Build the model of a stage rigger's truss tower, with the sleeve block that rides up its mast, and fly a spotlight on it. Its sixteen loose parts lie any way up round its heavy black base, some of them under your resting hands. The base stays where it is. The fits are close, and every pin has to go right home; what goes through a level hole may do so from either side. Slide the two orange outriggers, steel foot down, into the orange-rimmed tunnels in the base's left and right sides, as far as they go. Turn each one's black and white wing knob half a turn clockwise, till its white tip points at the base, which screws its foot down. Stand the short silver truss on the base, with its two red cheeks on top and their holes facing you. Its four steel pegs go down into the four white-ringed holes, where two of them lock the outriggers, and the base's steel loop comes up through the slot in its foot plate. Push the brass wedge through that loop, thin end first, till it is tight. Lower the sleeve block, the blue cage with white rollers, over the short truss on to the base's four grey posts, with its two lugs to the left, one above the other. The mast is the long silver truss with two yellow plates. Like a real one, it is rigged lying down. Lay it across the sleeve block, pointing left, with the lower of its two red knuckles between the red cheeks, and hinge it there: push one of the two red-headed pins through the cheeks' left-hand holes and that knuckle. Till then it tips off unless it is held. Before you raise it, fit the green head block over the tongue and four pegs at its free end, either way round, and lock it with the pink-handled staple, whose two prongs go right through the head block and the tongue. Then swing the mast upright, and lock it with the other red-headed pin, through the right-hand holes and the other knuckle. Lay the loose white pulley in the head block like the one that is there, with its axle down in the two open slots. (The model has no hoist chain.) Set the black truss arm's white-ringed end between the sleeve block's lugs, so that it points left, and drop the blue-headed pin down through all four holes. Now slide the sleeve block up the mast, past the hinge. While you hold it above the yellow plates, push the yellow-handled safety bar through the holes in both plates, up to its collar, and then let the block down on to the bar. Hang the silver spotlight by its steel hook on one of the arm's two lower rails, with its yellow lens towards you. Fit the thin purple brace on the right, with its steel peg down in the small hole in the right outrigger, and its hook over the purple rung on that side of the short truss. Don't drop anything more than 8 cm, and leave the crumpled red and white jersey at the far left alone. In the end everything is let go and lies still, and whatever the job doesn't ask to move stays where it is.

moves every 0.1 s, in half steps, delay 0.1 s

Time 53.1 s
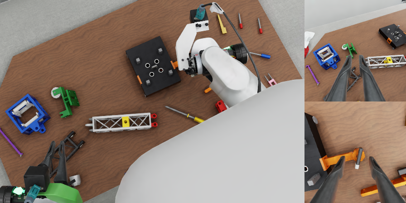C580 R522693310492593535598500521036e557653260 L457662259500537593600501500013e445626183

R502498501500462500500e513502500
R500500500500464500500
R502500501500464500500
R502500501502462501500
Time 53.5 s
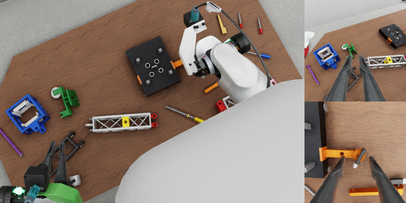C580 R522693309483593531588500547036e560653261 L457662259500537593600501500013e445626183

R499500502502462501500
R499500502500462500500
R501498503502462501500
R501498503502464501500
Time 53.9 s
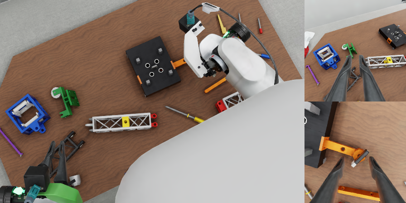C580 R522694309474593525571501571036e563652264 L457662259500537593600501500013e445626183

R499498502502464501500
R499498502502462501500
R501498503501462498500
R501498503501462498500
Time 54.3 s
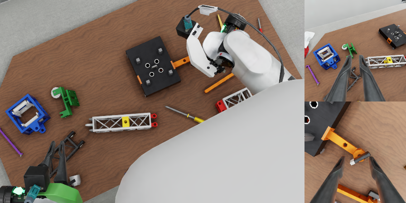C580 R522694309468593517548500588036e565650267 L457662259500537593600501500013e445626183

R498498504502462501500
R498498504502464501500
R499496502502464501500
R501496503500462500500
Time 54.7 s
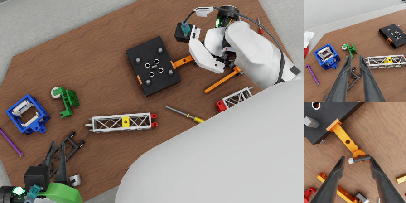C580 R522693309464593508522500598036e565647270 L457662259500537593600501500013e445626183

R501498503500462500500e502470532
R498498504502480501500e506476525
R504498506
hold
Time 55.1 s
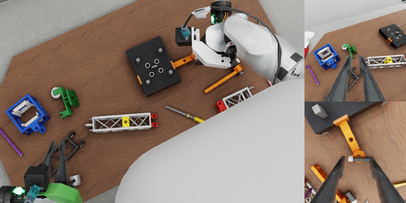C580 R522693309463593501502500600036e566643275 L457662259500537593600501500013e445626183

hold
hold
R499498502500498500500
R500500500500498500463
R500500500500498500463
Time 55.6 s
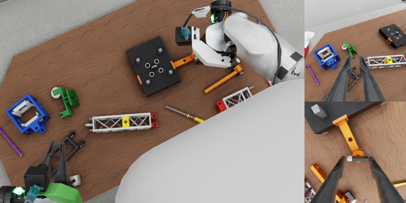C580 R522693309463593501502500600032e566643275 L457662259500537593600501500013e445626183

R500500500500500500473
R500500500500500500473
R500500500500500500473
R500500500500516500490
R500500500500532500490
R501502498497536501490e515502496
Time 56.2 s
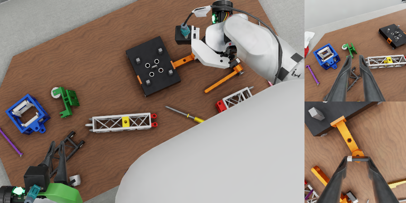C580 R522693309464593505510499599027e566644274 L457662259500537593600501500013e445626183

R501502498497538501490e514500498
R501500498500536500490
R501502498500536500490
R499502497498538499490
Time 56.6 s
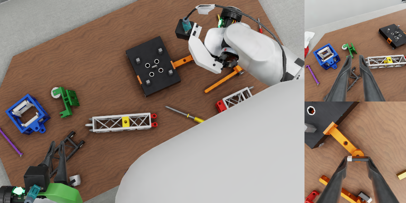C580 R522693310466593514537500593027e569645273 L457662259500537593600501500013e445626183

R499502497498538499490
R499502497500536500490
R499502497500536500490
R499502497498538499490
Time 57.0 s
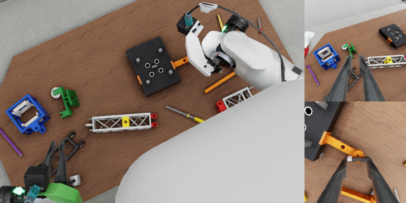C580 R522693310471593523562500579027e568647270 L457662259500537593600501500013e445626183

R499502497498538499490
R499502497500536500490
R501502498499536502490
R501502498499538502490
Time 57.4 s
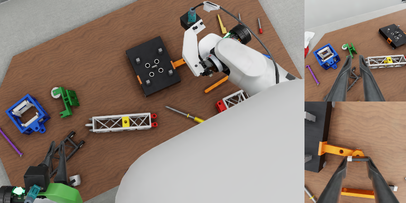C580 R522693310479593530581500558027e566649268 L457662259500537593600501500013e445626183

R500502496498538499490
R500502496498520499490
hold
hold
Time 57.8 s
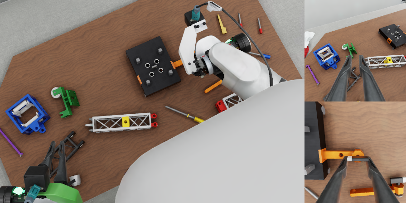C580 R522693310485593534591500541027e564650266 L457662259500537593600501500013e445626183

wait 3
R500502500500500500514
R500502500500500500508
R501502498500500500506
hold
